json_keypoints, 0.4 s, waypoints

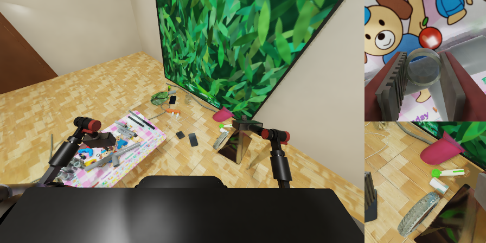R 617 -405 159, 76 -2 -64, -1 -100 2, 70. L 439 485 77, -1 2 -100, 15 -99 -2, 22. Base. Camera 108 0 811, 61 -1 -79, 0 -100 1
{"right": {"points": [525.3, -402.9, 236.5, 617.7, -360.3, 158.5, 616.6, -450.3, 160.0]}, "left": {"points": [439.7, 483.0, 197.3, 441.8, 464.6, 76.9, 435.5, 506.0, 77.7]}, "base": [0.0, 0.0, 0.000]}

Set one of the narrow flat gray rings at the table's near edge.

{"right": {"points": [525.3, -402.7, 236.5, 617.7, -360.2, 158.6, 616.5, -450.2, 160.0]}, "left": {"points": [357.5, 380.3, 192.5, 361.2, 366.3, 72.4, 354.6, 396.7, 72.7]}, "base": [-0.1, 0.0, 0.000]}
